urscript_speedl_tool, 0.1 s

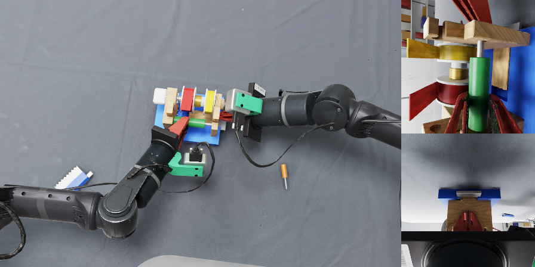R 50 874 235, -80 59 11, -13 0 -99, 0. L -36 846 211, 44 47 76, -5 86 -50, 17. Camera 921, 0 97 22, 100 0 0

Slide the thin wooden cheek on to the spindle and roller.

speedl(in_tool([-0.004, -0.001, 0.006, 0.00, 0.00, 0.00]), a=5) # right
rq_move(255) # right
speedl(in_tool([0.000, 0.000, 0.000, 0.00, 0.00, 0.00]), a=5) # left
rq_move(255) # left
